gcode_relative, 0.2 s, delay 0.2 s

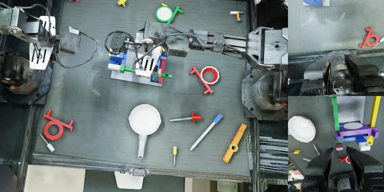R 30 -14 205, 0 -2 -100, 98 -18 0, 26. L 16 274 264, 1 -12 -99, -100 5 -2, 18. Camera -272 -11 1031, 23 1 -97, 7 -100 0

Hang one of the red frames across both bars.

T1 G91 G1 X3.5 Y-14.0 Z-9.9 A-0.7 B-1.9 C-15.6 S26.0
